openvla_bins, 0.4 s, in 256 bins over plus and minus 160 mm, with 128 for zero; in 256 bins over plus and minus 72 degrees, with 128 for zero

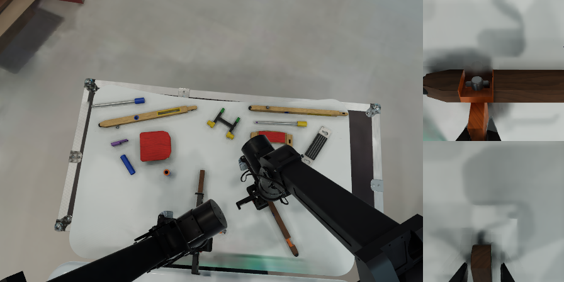R 143 142 729, 8 39 92, 90 -42 10, 25. L -6 220 698, 29 24 93, 7 -97 23, 9. Camera 759, 0 -22 -98

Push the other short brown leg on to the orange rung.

128 128 128 127 128 128 0 128 128 128 128 128 128 0
